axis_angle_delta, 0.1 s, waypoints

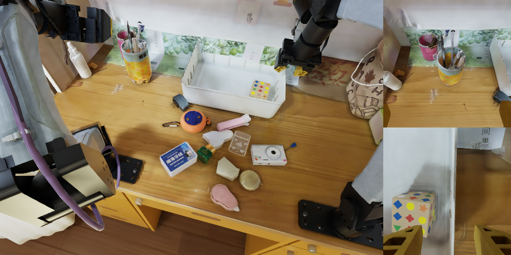R 382 -140 127, 24 7 -97, 1 -100 -7, 41. L 190 360 302, 84 2 -55, 3 -100 0, 93. Camera -198 20 560, 56 13 -82, 25 -97 1

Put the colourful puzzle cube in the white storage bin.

right position: 0.0 -0.2 -0.3; rotation: -0.67 0.69 -0.26 1.2; gripper: 4.0
left position: 0.0 0.0 0.0
